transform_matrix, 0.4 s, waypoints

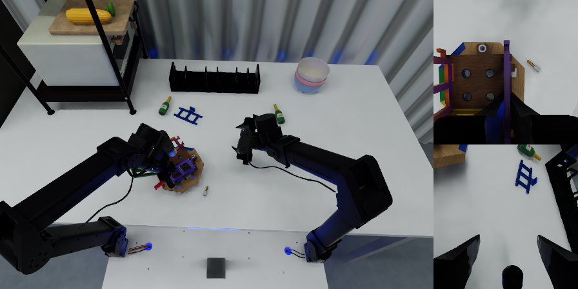R 363 -64 109, 55 57 -62, 81 -19 55, 69. L 213 141 134, 27 -45 -85, -85 -52 1, 6. Camera -171 4 853, 56 1 -83, 2 -100 1
right matrix: -0.196 0.813 0.548 0.363 0.804 -0.187 0.565 -0.064 0.562 0.551 -0.617 0.109; gripper: 0.069
left matrix: 0.449 -0.852 0.268 0.213 -0.724 -0.523 -0.450 0.141 0.524 0.009 -0.852 0.134; gripper: 0.006

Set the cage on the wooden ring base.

right matrix: -0.536 0.764 0.359 0.318 0.726 0.200 0.658 0.022 0.431 0.613 -0.662 0.060; gripper: 0.070
left matrix: 0.419 -0.861 0.290 0.220 -0.711 -0.509 -0.485 0.132 0.566 -0.003 -0.825 0.132; gripper: 0.000
